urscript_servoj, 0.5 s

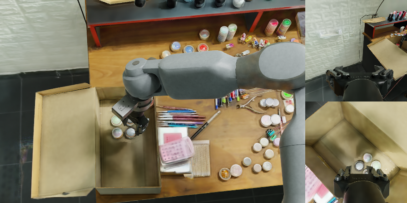R joints -153 -82 92 84 37 -22 -54, 398 77 54, -16 19 -97, 80 60 -1, 48. L joints 135 -41 -113 -91 -39 22 75, 296 595 266, 72 -37 -59, -46 -89 -1, 102. Camera 94 63 1201, 32 -6 -95, -18 -98 0
servoj([-2.6661, -1.4257, 1.6058, 1.4612, 0.6373, -0.3888, -0.9469]) # right
rq_move(135) # right
servoj([2.3575, -0.7158, -1.9653, -1.5927, -0.6755, 0.3924, 1.3154]) # left
rq_move(0) # left

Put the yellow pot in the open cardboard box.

servoj([-2.4910, -1.3077, 1.6461, 1.4752, 0.6487, -0.2723, -1.1309]) # right
rq_move(133) # right
